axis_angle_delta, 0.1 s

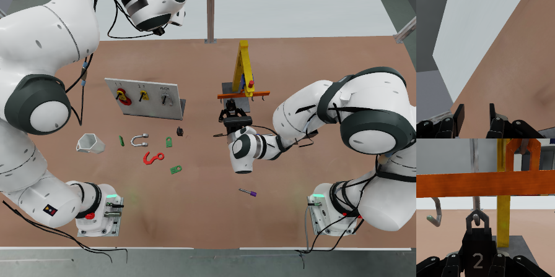R 438 -87 106, 99 8 -14, 7 -100 -1, 35. L 704 284 347, 51 50 -70, -51 -49 -71, 38. Camera -53 19 935, 36 1 -93, -1 -100 -1

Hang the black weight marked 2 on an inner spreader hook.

right position: -0.1 -1.2 -0.6; rotation: -0.51 -0.83 -0.23 1.1; gripper: 0.0
left position: 0.0 0.0 0.0; gripper: 3.7
